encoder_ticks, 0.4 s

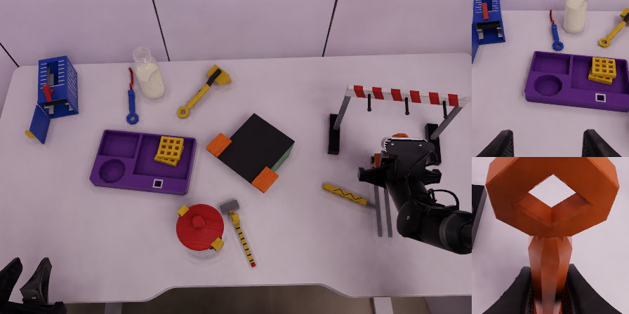R joints 11 93 -23 30 -31 -20, 352 -283 105, 80 -7 -59, -8 -100 2, 14. L joints -2 2 -33 2 63 -3, 109 310 277, 87 -1 -49, -1 -100 1, 35. Camera -6 7 850, 44 2 -90, -1 -100 -3
2177,3105,1786,2393,1692,1822,14,2026,2070,1677,2069,2763,2010,35

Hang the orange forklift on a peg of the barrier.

2138,3155,1768,2357,1656,1872,0,2036,2065,1688,2079,2752,2006,36
